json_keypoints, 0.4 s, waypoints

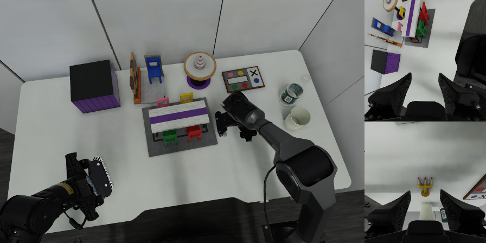R 380 -258 58, 0 -41 -91, 100 1 0, 68. L 224 217 232, 38 -24 -90, -92 -24 -32, 64. Camera 109 12 860, 36 -4 -93, -12 -99 0
{"right": {"points": [379.7, -208.5, 167.4, 335.7, -257.9, 58.0, 423.9, -257.2, 57.8]}, "left": {"points": [178.7, 244.9, 339.9, 185.3, 206.7, 218.8, 262.7, 226.6, 246.2]}}

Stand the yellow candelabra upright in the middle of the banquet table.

{"right": {"points": [379.8, -227.6, 126.2, 336.3, -277.0, 16.8, 423.4, -276.5, 16.7]}, "left": {"points": [178.6, 244.9, 339.8, 184.8, 206.4, 218.5, 263.1, 226.5, 246.2]}}
